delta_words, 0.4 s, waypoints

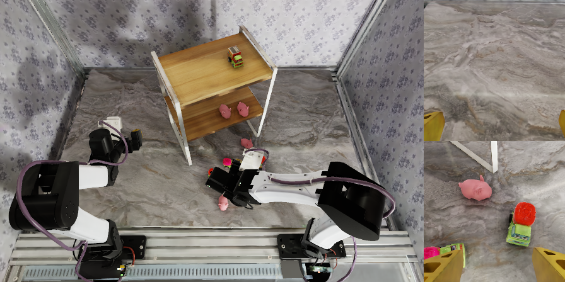R 120 781 357, 26 59 76, 94 3 -34, 53. L -328 783 490, -3 45 89, 100 -2 4, 93. Camera 852, 0 86 50, 100 1 0

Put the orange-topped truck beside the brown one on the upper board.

R right 20 up 3 near 10 tipaway 2 cw 8 tipright 3 open 1 L right 0
